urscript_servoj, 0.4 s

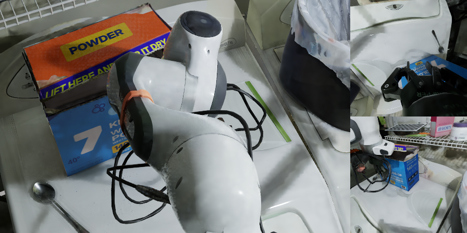R joints -4 -27 -16 -146 6 122 -10, 395 -98 177, 10 21 -97, 18 96 22, 59. Camera -288 93 1234, 55 -18 -81, -33 -94 -1
servoj([-0.0647, -0.4751, -0.2796, -2.5484, 0.1076, 2.1256, -0.1699])
rq_move(85)

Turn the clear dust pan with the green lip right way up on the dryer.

servoj([-0.1464, -0.3364, -0.3396, -2.4782, 0.1877, 2.1444, 0.0364])
rq_move(84)
